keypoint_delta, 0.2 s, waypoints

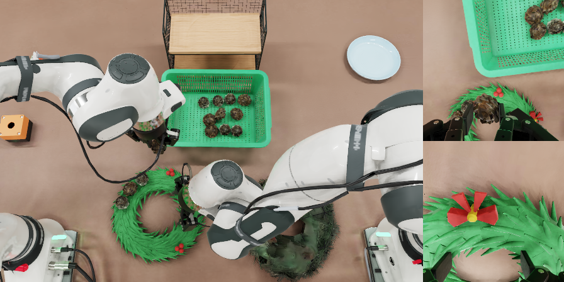R -121 1019 173, -41 91 -8, 19 1 -98, 89. L -162 856 318, 0 100 -3, 99 0 -14, 38. Camera 1051, -2 93 36, 100 2 0

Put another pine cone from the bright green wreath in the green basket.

R501515499503502500505502500 L541508540462500512537500501
